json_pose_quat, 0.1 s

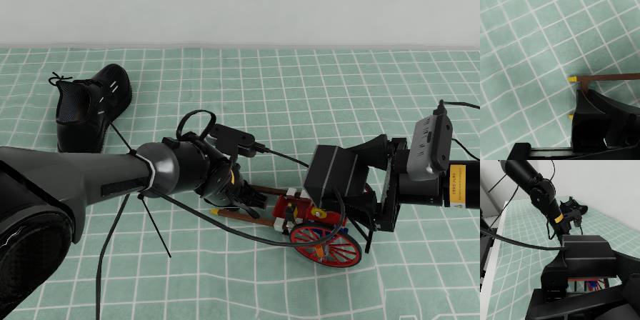R 322 -90 156, 35 84 -41, 92 -39 -1, 80. L 386 59 16, 38 -17 -91, -39 -92 1, 11. Camera 12 52 577, 63 -1 -77, -1 -100 1
{"right": {"position": [0.322, -0.090, 0.156], "rotation": [0.304, -0.700, -0.463, -0.451], "gripper": 0.080}, "left": {"position": [0.386, 0.059, 0.016], "rotation": [0.049, 0.958, -0.195, 0.206], "gripper": 0.011}}

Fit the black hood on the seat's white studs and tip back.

{"right": {"position": [0.320, -0.091, 0.159], "rotation": [0.300, -0.695, -0.470, -0.453], "gripper": 0.078}, "left": {"gripper": 0.006}}
